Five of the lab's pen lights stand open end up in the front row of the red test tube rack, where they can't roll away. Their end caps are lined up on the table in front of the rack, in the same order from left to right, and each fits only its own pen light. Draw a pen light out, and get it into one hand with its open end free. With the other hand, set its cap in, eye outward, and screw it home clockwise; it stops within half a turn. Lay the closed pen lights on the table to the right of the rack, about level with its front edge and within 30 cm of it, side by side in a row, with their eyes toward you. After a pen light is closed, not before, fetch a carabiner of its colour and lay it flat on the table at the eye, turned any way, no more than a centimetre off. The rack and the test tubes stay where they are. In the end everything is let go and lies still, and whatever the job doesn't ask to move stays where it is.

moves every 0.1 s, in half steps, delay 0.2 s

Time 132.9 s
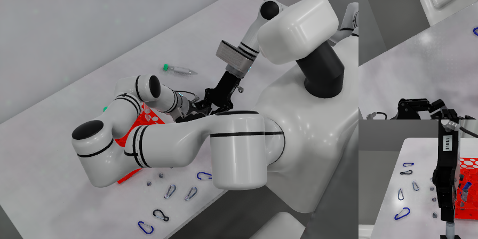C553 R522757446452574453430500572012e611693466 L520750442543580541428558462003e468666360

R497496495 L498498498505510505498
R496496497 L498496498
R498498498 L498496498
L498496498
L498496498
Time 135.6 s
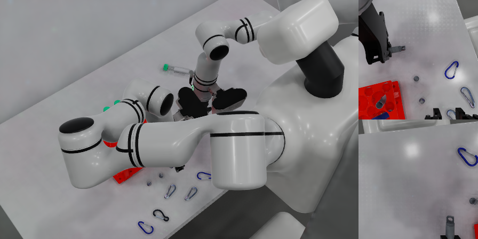C553 R513769448487599507422494437012e571678464 L499761407509599512561504421027e465659355

R495532515510494502490 L485536459485446507500
R499526518e492494497 L489526472489462506500
R500520514e490490500 L494518479493476503500
R495510519 L498508489498488502500
R498510524 L497504493
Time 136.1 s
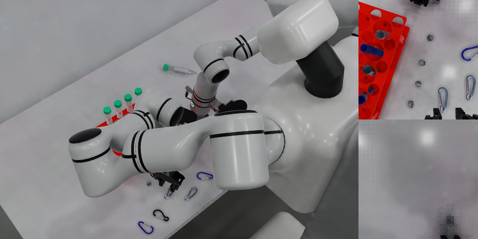C553 R512777448486598513429499429012e568679460 L496769397501600502589500454027e467665355

R499508518
R499504516
R499502516
R499500518
R499500518
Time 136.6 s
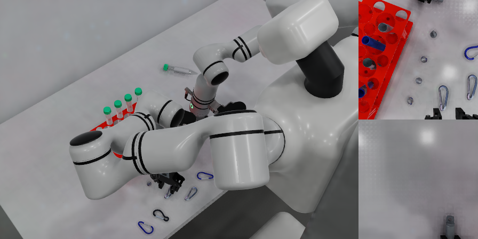C553 R512778449485598513429499430012e567678459 L496769397500600501590501456027e467666355

R499500518
R500500514
R500500510
R499500506
hold
hold
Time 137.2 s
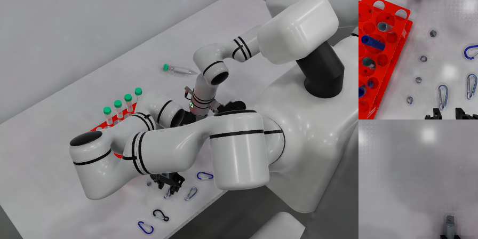C553 R512778450485598515429500430012e567678459 L496769397500600501590501456027e468667356

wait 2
R500498500500500500523 L508506514498496500500
R500494500500500500523 L516512527498492500500
R500476500498500500518 L519522532
R500458500 L516530527500496498500
R508452510 L507528515
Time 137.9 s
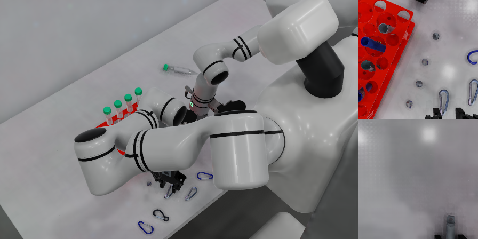C553 R512775451486598515429500430032e568676462 L498773400500600499592500460027e469669359

R519456518496500497500e505466539 L507520509
R544464538493500491500e525468555 L503516505
R561470559492500488500 L502514502
R577474570488502488500 L502512502
R583474571486502487500 L502512502
